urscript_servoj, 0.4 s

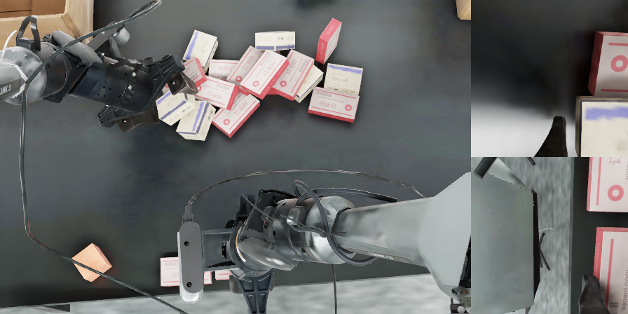R joints 68 110 -51 6 27 -30, 112 17 45, 0 16 -99, 100 4 0, 38. L joints -12 118 -57 -60 30 15, 348 113 41, 14 -48 -87, 35 -79 49, 69. Camera -3 -1 853, 31 3 -95, -3 -100 -4
servoj([1.1856, 1.9240, -0.8951, 0.1044, 0.4625, -0.5262]) # right
rq_move(157) # right
servoj([-0.2112, 2.0581, -0.9915, -1.0450, 0.5163, 0.2594]) # left
rq_move(76) # left

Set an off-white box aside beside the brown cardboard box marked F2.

servoj([1.1790, 2.0009, -0.8806, 0.1158, 0.3793, -0.5388]) # right
rq_move(175) # right
servoj([-0.2104, 2.0577, -0.9874, -1.0600, 0.5123, 0.2879]) # left
rq_move(106) # left
